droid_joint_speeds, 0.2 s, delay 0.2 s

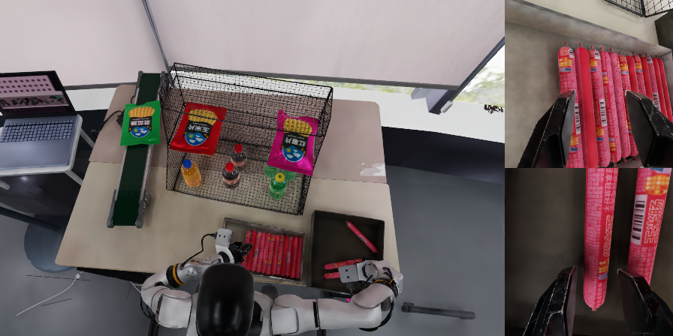R joints -32 -102 78 34 6 -52 33, 149 -399 22, 9 7 -99, 98 16 10, 29. L joints -20 37 -43 -46 -99 19 63, 213 -18 70, 56 -56 -61, -20 -81 56, 38. Camera -10 -43 1113, 44 1 -90, 5 -100 1

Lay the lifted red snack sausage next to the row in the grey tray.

[0.00, 0.00, 0.00, 0.01, 0.00, -0.01, -0.01, 0.75, 0.00, 0.00, 0.00, 0.00, 0.00, 0.00, 0.00, 0.53]
